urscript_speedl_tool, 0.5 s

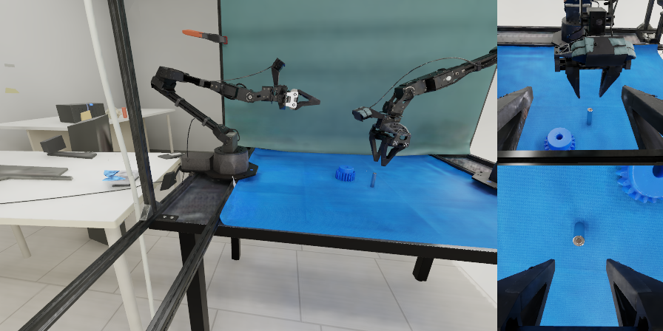R 425 222 683, -15 99 2, 7 -1 100, 44. L 215 40 748, 98 6 -16, -16 -2 -99, 73. Camera 318, 0 33 94, 100 0 0

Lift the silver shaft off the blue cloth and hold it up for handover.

speedl(in_tool([0.000, -0.001, 0.023, 0.00, -0.23, 0.03]), a=5) # right
rq_move(109) # right
speedl(in_tool([0.000, 0.000, 0.000, 0.00, 0.00, 0.00]), a=5) # left
rq_move(1) # left
